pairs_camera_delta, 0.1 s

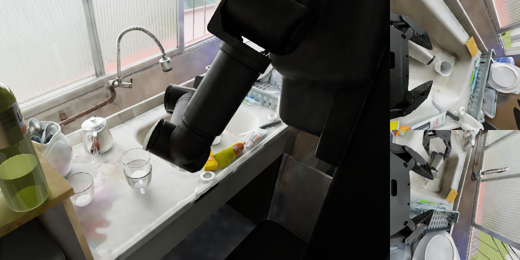R 208 -255 1220, -66 33 68, 45 -55 70, 94. L 42 -25 1191, 22 18 96, 95 18 -25, 95. Camera 817, 0 -81 -58

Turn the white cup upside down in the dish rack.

R: position x=+20 y=-23 z=-18 rotation rx=+1.5 ry=+1.3 rz=+3.2 grip=+1 | L: position x=+22 y=+3 z=+32 rotation rx=-0.5 ry=+4.0 rz=+3.5
